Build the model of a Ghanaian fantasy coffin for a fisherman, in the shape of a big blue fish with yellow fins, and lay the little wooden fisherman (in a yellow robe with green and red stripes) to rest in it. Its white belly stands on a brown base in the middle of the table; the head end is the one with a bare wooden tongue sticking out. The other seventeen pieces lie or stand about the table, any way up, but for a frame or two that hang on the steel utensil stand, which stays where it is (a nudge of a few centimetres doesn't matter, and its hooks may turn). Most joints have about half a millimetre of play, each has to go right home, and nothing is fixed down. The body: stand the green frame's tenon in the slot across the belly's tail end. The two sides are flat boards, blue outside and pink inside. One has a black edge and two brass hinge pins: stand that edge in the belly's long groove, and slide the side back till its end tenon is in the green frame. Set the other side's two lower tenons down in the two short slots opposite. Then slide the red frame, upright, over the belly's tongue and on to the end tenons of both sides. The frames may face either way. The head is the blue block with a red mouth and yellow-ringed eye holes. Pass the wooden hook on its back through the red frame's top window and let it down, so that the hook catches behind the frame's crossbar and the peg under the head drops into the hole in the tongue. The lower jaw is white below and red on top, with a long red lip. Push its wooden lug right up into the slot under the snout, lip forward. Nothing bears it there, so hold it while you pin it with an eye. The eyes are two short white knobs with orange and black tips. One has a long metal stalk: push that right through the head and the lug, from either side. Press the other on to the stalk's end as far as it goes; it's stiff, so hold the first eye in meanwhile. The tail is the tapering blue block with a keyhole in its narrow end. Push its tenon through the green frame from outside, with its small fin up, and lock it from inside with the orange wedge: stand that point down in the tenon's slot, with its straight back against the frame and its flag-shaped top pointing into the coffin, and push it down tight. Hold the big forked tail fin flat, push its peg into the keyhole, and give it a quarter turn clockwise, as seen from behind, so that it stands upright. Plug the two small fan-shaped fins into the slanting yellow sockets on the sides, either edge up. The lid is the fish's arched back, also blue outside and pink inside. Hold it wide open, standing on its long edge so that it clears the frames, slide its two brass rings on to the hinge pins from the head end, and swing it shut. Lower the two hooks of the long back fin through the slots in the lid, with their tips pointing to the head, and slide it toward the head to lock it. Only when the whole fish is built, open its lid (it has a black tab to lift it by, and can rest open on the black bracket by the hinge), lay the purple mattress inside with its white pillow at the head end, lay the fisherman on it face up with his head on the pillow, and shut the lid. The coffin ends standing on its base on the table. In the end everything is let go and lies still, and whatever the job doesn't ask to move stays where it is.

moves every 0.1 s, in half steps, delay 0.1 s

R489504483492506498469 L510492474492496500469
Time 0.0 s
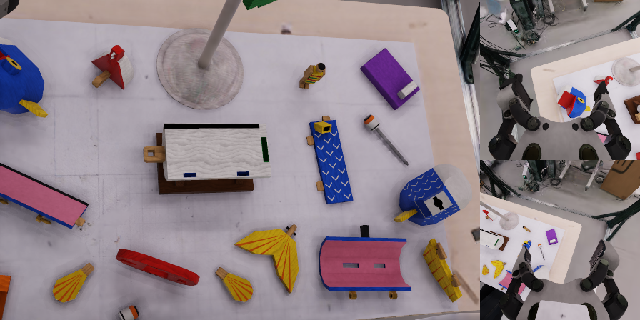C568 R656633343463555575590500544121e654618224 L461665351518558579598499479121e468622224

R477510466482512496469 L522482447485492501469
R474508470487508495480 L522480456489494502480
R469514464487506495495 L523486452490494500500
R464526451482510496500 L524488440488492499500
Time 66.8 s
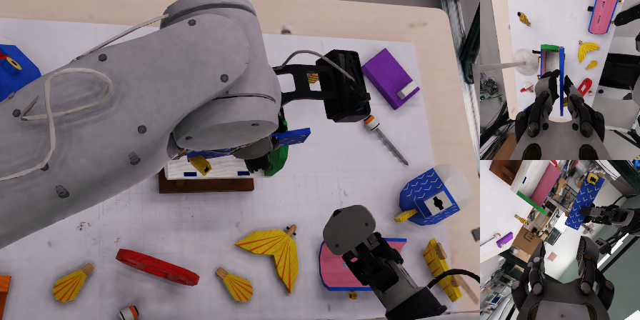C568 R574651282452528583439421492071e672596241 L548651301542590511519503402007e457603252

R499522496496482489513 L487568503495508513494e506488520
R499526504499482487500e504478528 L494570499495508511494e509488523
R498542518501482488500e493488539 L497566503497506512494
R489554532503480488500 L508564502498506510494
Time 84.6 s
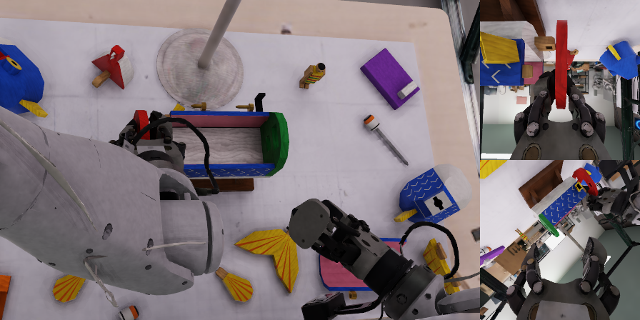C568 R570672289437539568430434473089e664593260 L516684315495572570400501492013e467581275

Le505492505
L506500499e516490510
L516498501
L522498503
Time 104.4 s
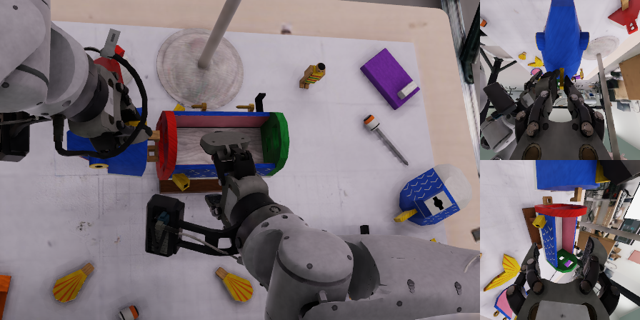C568 R540678303475569568492429570090e633620255 L514668309550587505491500600007e439592243

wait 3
L504498501
L506498501500500502494
hold
hold
L508500500
L514500501
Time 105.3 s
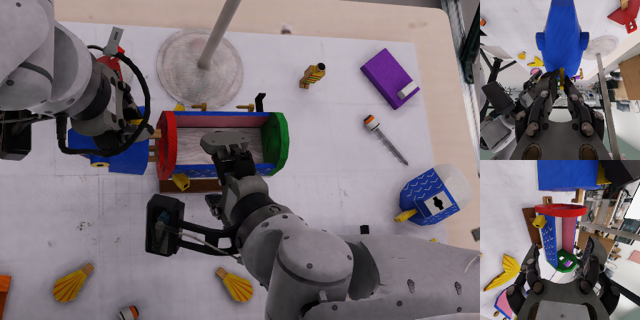C568 R540678303475569568492429570090e633620255 L514668309549587505490500600007e439592243

L518500500e502490517
L516500500e502486519
L514500501
L514500503
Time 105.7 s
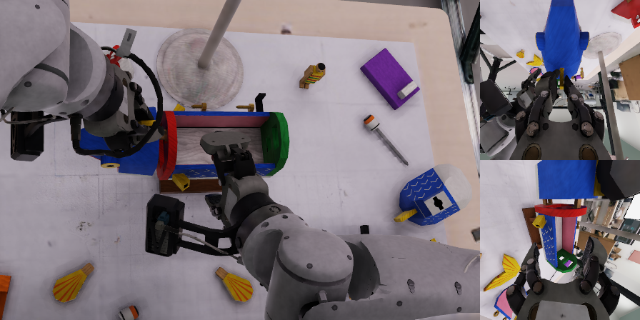C568 R540678303475569568492429570090e633620255 L517668309549587504490500600007e439591245

L516500501
L516502501
L510502500
Le500492508
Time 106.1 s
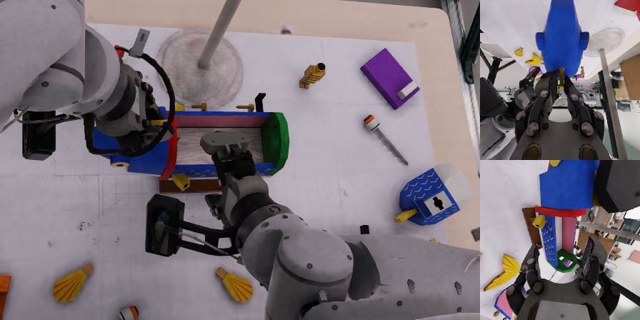C568 R540678303475569568492429570090e633620255 L520668310549587505491500600007e441591247

L500506500e500492508
L500512500
L500516500
L500516500
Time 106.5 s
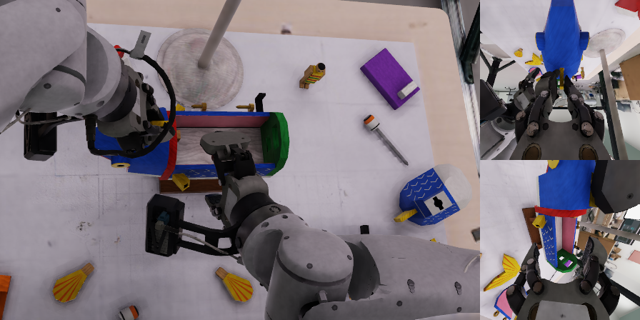C568 R540678303475569568492429570090e633620255 L521669310549587505491500600007e441591248

L498516498
L497520497
L497512497
L497506497e499492506
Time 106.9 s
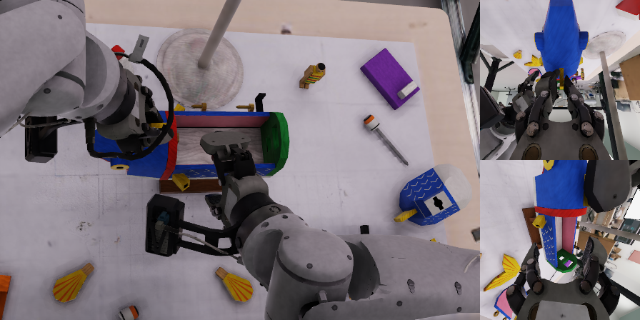C568 R540678303475569568492429570090e633620255 L521672310549587505490500600007e442591248

L498506498e499492506
L497506497
L497506497
L497506497
